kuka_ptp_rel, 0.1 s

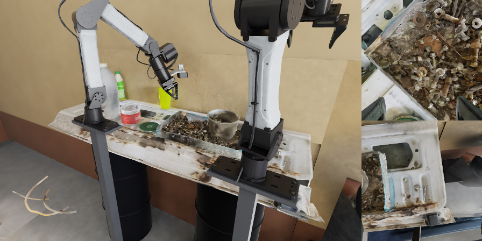R joints -14 76 98 -84 -6 -11, 270 -358 411, 49 -1 -87, -2 -100 0, 98. L joints -23 91 54 -29 8 15, 318 146 167, 33 -30 -90, -65 -76 1, 59. Camera -448 -387 440, 77 50 -40, 54 -84 0

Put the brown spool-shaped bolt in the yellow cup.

L: PTP_REL {A1 -1.53, A2 4.70, A3 0.97, A4 3.49, A5 0.87, A6 1.58}
L: GRIP(57.8)
